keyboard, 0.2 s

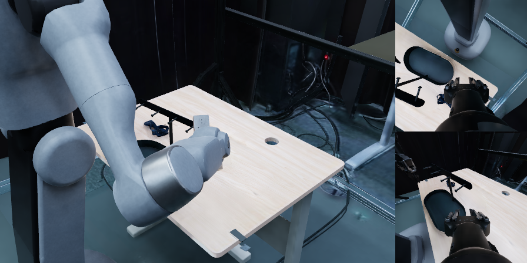R -9 735 1014, -10 65 75, 99 1 12, 39. L -310 706 1161, 3 100 -3, -96 4 28, 36. Camera 816, 0 53 85, 100 0 0

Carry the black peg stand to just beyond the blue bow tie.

R> d3 f7 s4 k1 e3 L> d16 f17 s12 i1 q1 j1
